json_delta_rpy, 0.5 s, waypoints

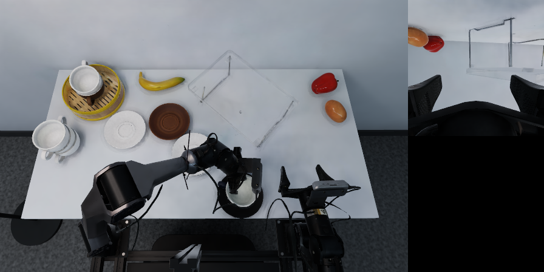R 180 -291 144, 95 2 -31, -4 100 -4, 100. L 179 -129 70, -7 -43 -90, 99 -14 0, 8. Camera -6 -1 881, 37 0 -93, 0 -100 0

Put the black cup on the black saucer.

{"right": {"position": {"x": 0.0, "y": -0.1, "z": 0.2}, "rotation": {"roll": -0.2, "pitch": 0.0, "yaw": 0.0}}, "left": {"position": {"x": -6.3, "y": 1.8, "z": -9.4}, "rotation": {"roll": 1.2, "pitch": 0.5, "yaw": -0.6}, "grip": 0.00}}
